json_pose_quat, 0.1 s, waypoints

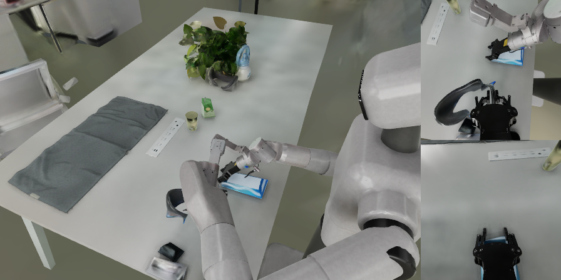R 464 -135 22, 61 -2 -80, -4 -100 -1, 52. L 420 49 138, 10 -47 -88, -98 -21 0, 16. Camera 201 592 926, 29 -68 -68, -92 -39 0
{"right": {"position": [0.464, -0.135, 0.022], "rotation": [0.003, 0.947, -0.020, 0.320], "gripper": 0.052}, "left": {"position": [0.420, 0.049, 0.138], "rotation": [0.158, 0.753, -0.609, 0.193], "gripper": 0.016}}

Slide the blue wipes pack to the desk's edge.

{"right": {"position": [0.419, -0.128, 0.022], "rotation": [-0.011, 0.947, 0.016, 0.321], "gripper": 0.051}, "left": {"position": [0.421, 0.049, 0.138], "rotation": [0.156, 0.754, -0.608, 0.193], "gripper": 0.000}}
